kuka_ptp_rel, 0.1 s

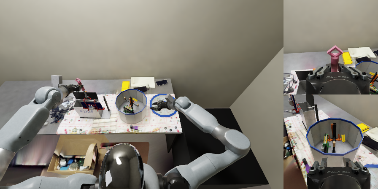R joints -122 -26 87 98 81 -24 -30, 567 -163 255, 43 63 -65, 83 -56 1, 44. L joints 60 46 -41 -98 -141 36 -8, 592 333 515, 80 -12 -59, -14 -99 1, 20. Camera -51 -62 1164, 64 -2 -77, -5 -100 -2

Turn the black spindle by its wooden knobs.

R: GRIP(43.9)
L: PTP_REL {A1 2.47, A2 1.40, A3 1.42, A4 3.73, A5 1.16, A6 -1.13, A7 4.22}
L: GRIP(0.0)
